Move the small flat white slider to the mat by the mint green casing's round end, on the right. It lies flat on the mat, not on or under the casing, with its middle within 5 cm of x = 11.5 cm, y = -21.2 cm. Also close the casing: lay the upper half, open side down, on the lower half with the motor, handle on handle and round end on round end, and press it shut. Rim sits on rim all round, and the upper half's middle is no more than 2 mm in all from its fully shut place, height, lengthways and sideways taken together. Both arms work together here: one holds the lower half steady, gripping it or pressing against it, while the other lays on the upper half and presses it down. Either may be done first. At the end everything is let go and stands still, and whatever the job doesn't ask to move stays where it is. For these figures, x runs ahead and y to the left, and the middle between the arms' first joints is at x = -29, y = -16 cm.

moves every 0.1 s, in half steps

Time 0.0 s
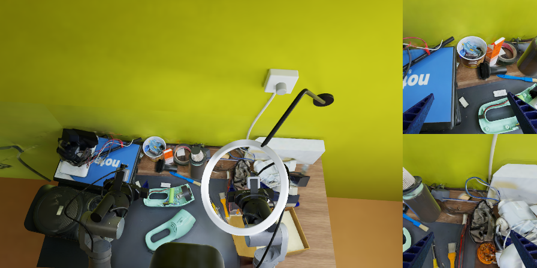C563 R551783343491558581599502510104e555778237 L442786348517560578597501478104e424779243

L506506502492496502460
L514512503482494503460
L528516509474492503471e488484577
L531520510470490506491e485476591
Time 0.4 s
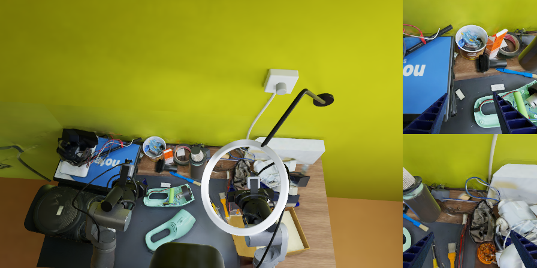C563 R551783343491558581599502510104e555778237 L445789349512572569599500484063e425777254

L531522512468490508500
L533524512466488504500
L537528512466488502500e512462583
L537534510466488502500e480450585
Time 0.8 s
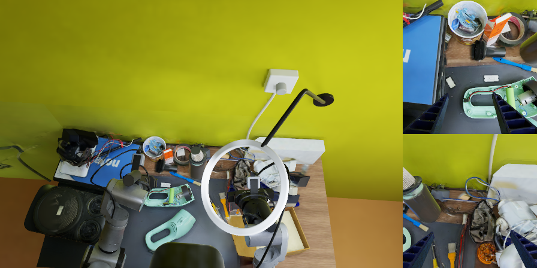C563 R551783343491558581599502510104e555778237 L453795351505586550600498493062e427771271

L531548512470490506500
L533558512474492505500
L532552508478494501500
L530552508484496501500e504476530
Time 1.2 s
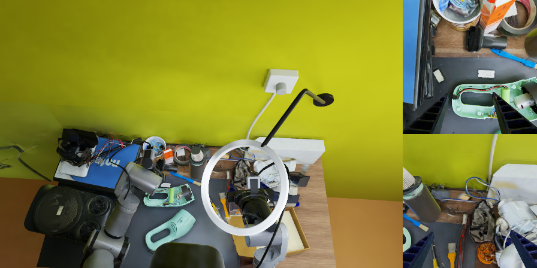C563 R551783343491558581599502510104e555778237 L459806353501594535600499498062e430765280

L531560510488496501500e495478526
L522560509490496503500
L514538505492496500500
L514530503494498500500
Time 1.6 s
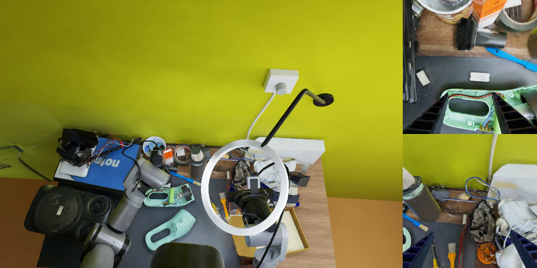C563 R551783343491558581599502510104e555778237 L463815354500596529600500501062e431762284

L516530505e497484516
L516530503496498500500e493482518
L504524506
L506520504496500500500
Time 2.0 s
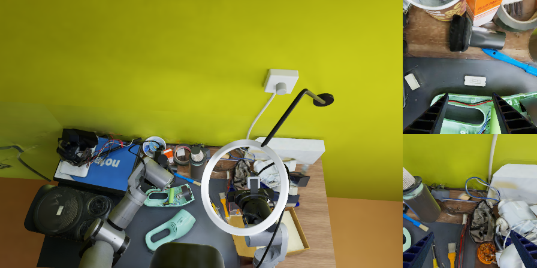C563 R551783343491558581599502510104e555778237 L466821355500596526600500502062e431759286

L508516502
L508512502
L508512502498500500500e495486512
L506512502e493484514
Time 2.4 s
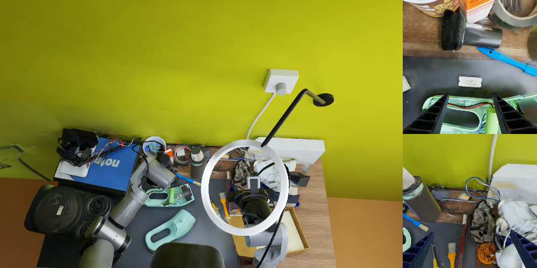C563 R551783343491558581599502510104e555778237 L468824355500597525600499502062e432758287

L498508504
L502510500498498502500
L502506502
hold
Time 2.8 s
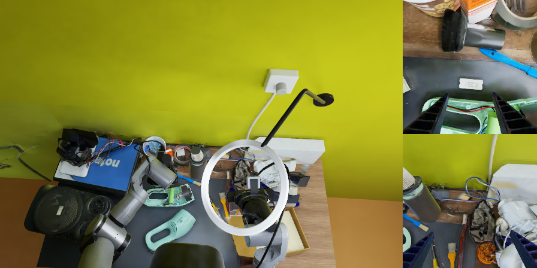C563 R551783343491558581599502510104e555778237 L468825356499597524600500503062e432757289

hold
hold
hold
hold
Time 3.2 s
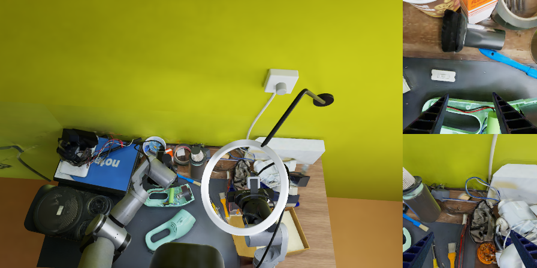C563 R551783343491558581599502510104e555778237 L468825356499597524600500503062e432757289

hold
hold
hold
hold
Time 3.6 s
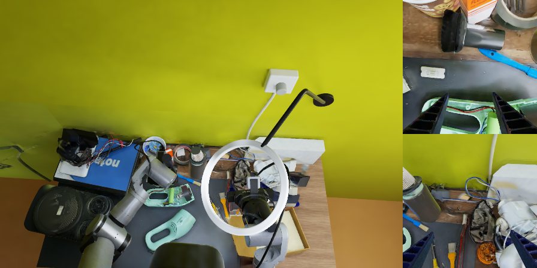C563 R551783343491558581599502510104e555778237 L468825356499597524600500503062e432757289

L474502507500506498500
L449506515500510498500
L427514520500510500500
L429518520500510500500
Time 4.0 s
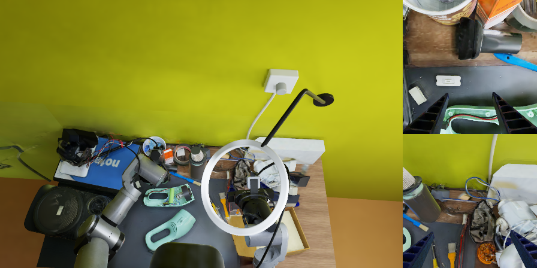C563 R551783343491558581599502510104e555778237 L459827359502597524600499495062e427756288

L433518516500508502500
L458534508
L482550503500502500500
L492538496
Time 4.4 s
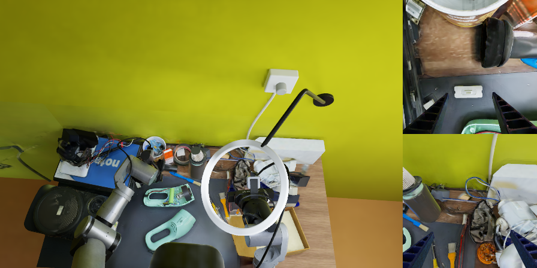C563 R551783343491558581599502510104e555778237 L452834361502597525600500492062e424756288

L496522496
L498516500
L500510498498500500494
L498502498498500500494
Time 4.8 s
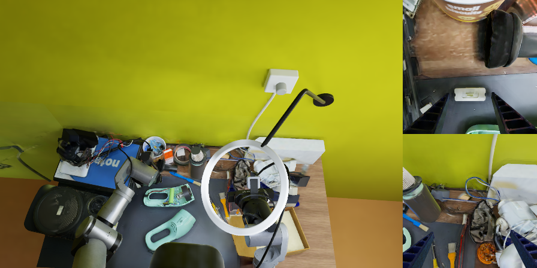C563 R551783343491558581599502510104e555778237 L451836361502597524600500492058e425757288

L500500500500502500488
L500500500500500500488
L500500500500500500488
L500500498500500500488
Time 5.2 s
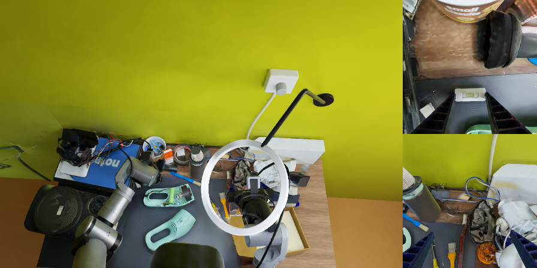C563 R551783343491558581599502510104e555778237 L451836361502597524600500492043e425757288

L500500498500500500488
L498500498500500500488
L498502498500500500494
L498502500500500500494
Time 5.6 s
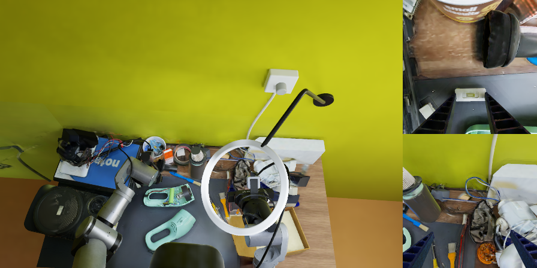C563 R551783343491558581599502510104e555778237 L452836361502597524600500491041e425757288

L502482498500500500494
L506462496498500500504
L508454498
L508456500
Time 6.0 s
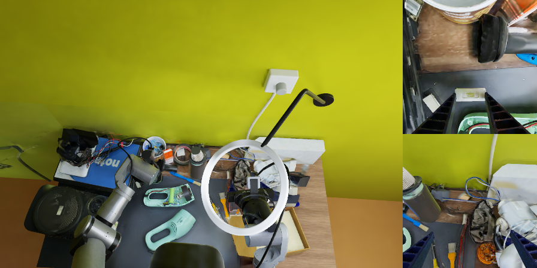C563 R551783343491558581599502510104e555778237 L453830360502597523600500491041e424756288

L504474500
L500490502
L496498500
L496498500
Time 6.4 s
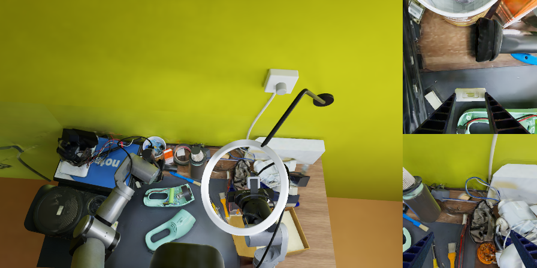C563 R551783343491558581599502510104e555778237 L453828360502597523600500491041e423756288

hold
hold
L514478493500510500500
L529458486500518500500
Re540494496 L541446486502524500500
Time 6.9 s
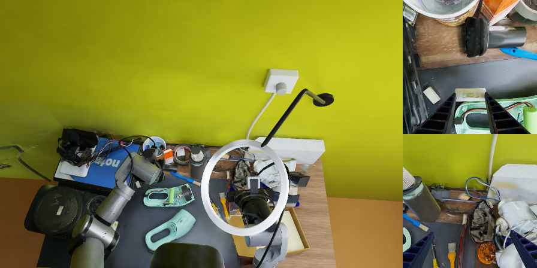C563 R551783344491558581599502510104e556778237 L457822358504597523599500483041e423755289

Re552490495 L541442486502526500500
L539446486502526500500
R498502494500496500500 L545452484502528500500
R497502488498492500500e547488487 L551456479500530500500
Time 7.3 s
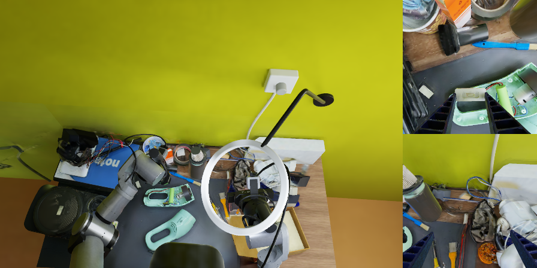C563 R550783343489558581599502512104e563776236 L466812354509597522594500465041e423753290

R501500490498494498500e554486489 L541468486500524500500
R499502486500490498500 L549480481502526500500e501482514
R495504478500486500500 L559486473500534500500e505482514
R503504472498484498500 L565494475502538502500
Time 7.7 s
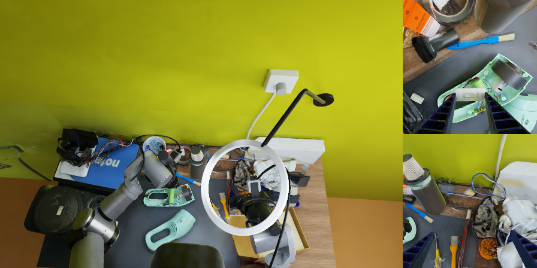C563 R549784339482559579598502521104e571774232 L476808350513597520584500445041e424750293

R500502470498482498500e537484478 L569502472502536500500
R505500484498490498500 L545504480500522500500
R503502482498490498500 L541504482500522500500e511488511
R499502474498484498500 L557506475500532500500e517484513
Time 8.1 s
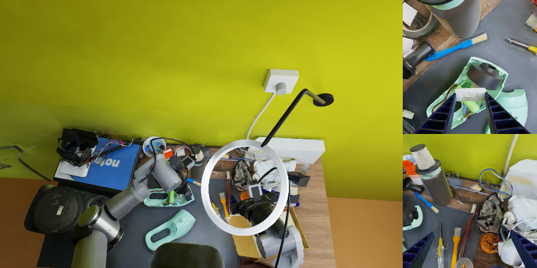C563 R549784334475560576595501531104e577772229 L487809345517597517571500430041e428749294

R503502482498490498500 L537506484500522502500
R503502484498490498500 L539506484500522500500
R499502474498482500500 L555506477500532500500
R503502482500490500500 L545504480500522500500
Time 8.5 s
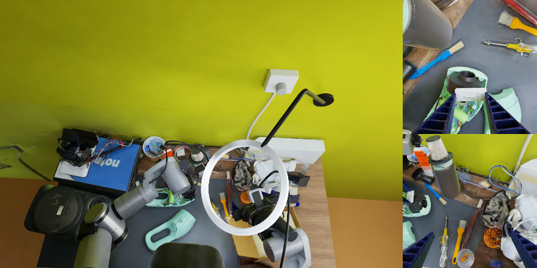C563 R549784330468561572592501540104e581769226 L496810341520597514557500418041e433748295

R505504482498490498500 L541504482500522500500
R499504474498484498500 L555508475500530500500
R505504484498490498500 L543506480500522500500e521484509
R503504482498490498500 L539508482500522500500e521482511
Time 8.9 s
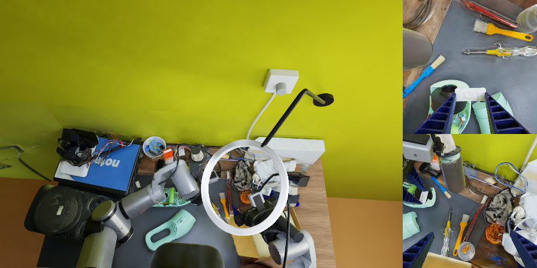C563 R548785326462562568588501548104e584767223 L505811337522597510542500409041e438747296

R501504474498484498500 L549510481502530502500
R503504474498484498500 L551534477500530500500
R505504480498488498500 L535558484500524500500
R503502488500494498500 L512548491498514502500
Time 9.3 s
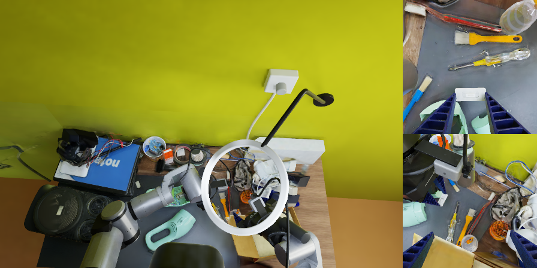C563 R548785322456564563582500557104e586765220 L514818333524597506524500403041e444747296

R502504492500496498500 L502548496498508502500
R500502492500494500500 L496552502
R502500492 L494554498500504500500
R504502496 L498530498e500496502
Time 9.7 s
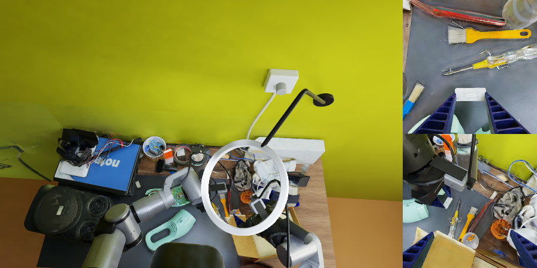C563 R548786320454564562581500559104e587764219 L513827333524597505521500402041e446749294

L498524498e502492506
L494524506502502502500
L492528502
L498524498498502500500
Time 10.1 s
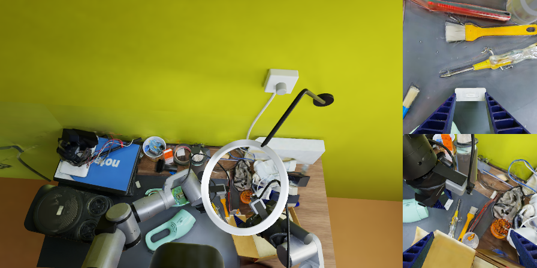C563 R548786320454564562581500559104e587764219 L513831334524597505520500402041e446748294

L498520498
L500516500
L500512498500502500500
L500512498
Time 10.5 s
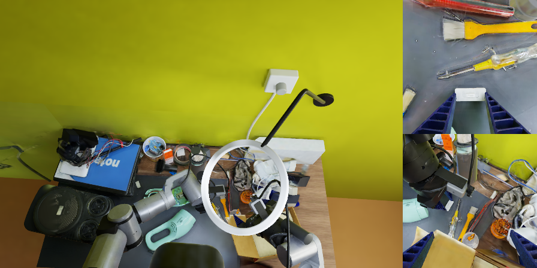C563 R548786320454564562581500559104e587764219 L512834334524597504519500402041e447749294

L500512498e504490506
L502514498e504490506
L496508506502502502515
L496504502500500502515
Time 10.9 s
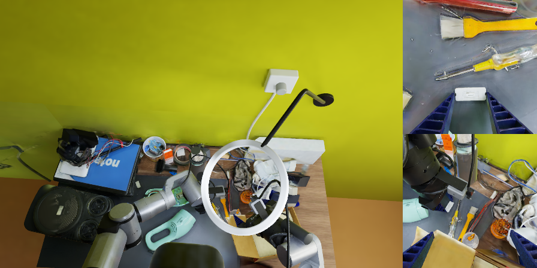C563 R548786320454564562581500559104e587764219 L512836334524597504519500402050e448748294

L502500498500500500510
hold
hold
hold
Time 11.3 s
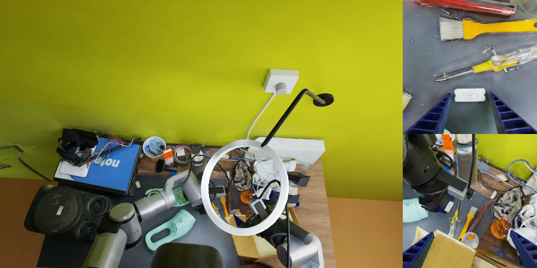C563 R548786320454564562581500559104e587764219 L513836334524597504519499402055e447748295

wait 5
L494472502
L488444503
R493494514504494502500 L490426503
R487488527506490506500 L492424500
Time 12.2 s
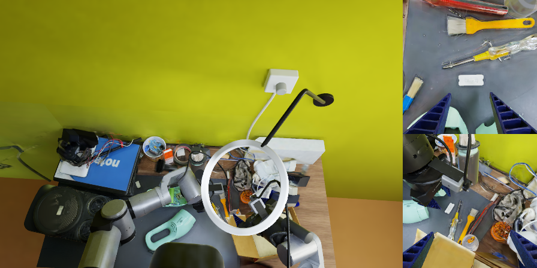C563 R547785322452562562579500562104e587764220 L509826334523597504519499402055e442745297

R486486533508490508500 L492424502
R491492521504494504500 L496452502
R483490527506490506500 L482462503502502496500
R472482542511482509500 L460456500500502496500
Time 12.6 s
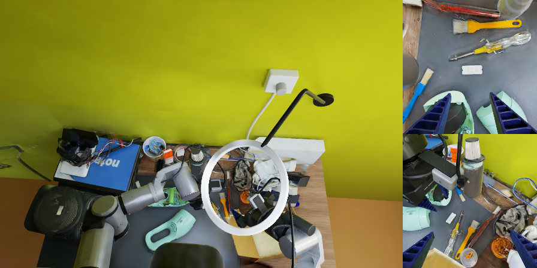C563 R544782327444556561573499568104e587765226 L506815334525597504518500402055e435741299

R470480548513482511500 L450448505500500494500
R460494530508480508500 L448470503499502490539
R449506513502478504500 L436494503499502488539
R442508507502476502500 L430504502497500488525
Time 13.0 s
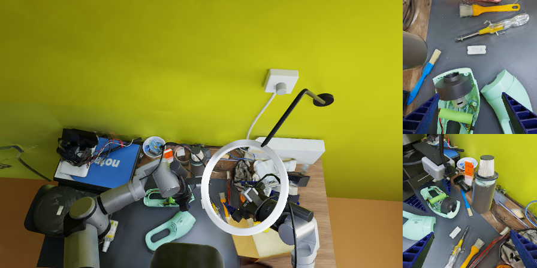C563 R535781333433550555562498578104e587766234 L493811335531595503517498402091e420741297

R464504506502484502500 L458500500500500492506
R460514492498486498500 L458502502500500494500
R445522481498480494500 L446504503499502490500
R433526474498474494500 L426510506499500490500
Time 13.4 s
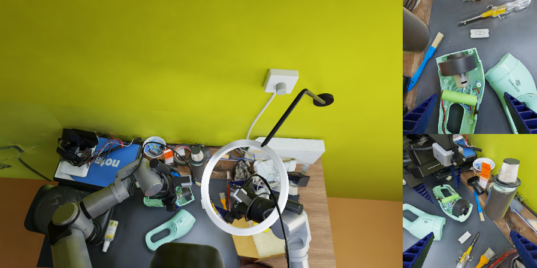C563 R525784330427552545551497586104e585766238 L482812336536593503517496401094e409741293

R459516484498484496500 L458506502500500494500
R461518484498486494500 L458508502500500494500
R449524479500480492500 L448510503500502492500e462512470
R435526473500476492500 L426518506500500494500e458512464
